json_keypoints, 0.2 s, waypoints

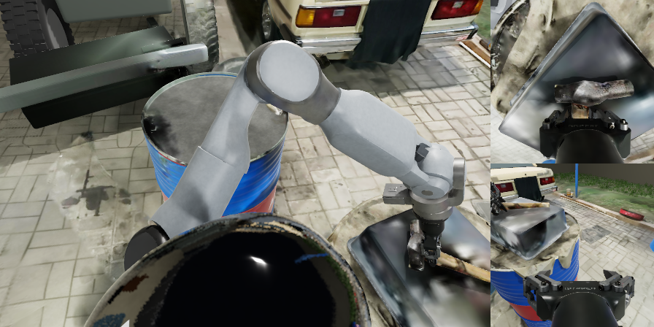R 297 -474 168, 77 30 -57, 36 -93 -1, 102. L 547 -22 136, 20 -35 -92, 86 50 0, 31. Camera -20 -39 866, 37 54 -75, 83 -56 0
{"right": {"points": [205.0, -509.3, 236.6, 275.3, -416.9, 168.6, 318.6, -530.7, 167.5]}, "left": {"points": [523.0, 20.3, 245.7, 569.4, -8.6, 135.9, 524.9, -34.5, 135.9]}}

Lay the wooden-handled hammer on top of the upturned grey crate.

{"left": {"points": [523.5, 19.8, 246.9, 580.8, -3.3, 137.3, 515.2, -41.3, 137.2]}}
